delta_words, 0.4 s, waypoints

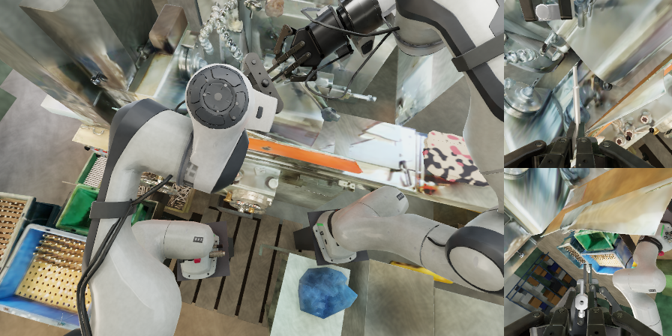R 40 421 380, -78 58 -22, 55 47 -69, 16. L -58 496 348, -4 84 54, 50 49 -71, 5. Camera 1059, -2 94 33, 100 2 0

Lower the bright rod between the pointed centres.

R left 20 down 25 away 10 tipnear 2 cw 1 tipleft 1 close 16 L down 8 away 6 tipnear 1 ccw 1 tipright 2 close 5
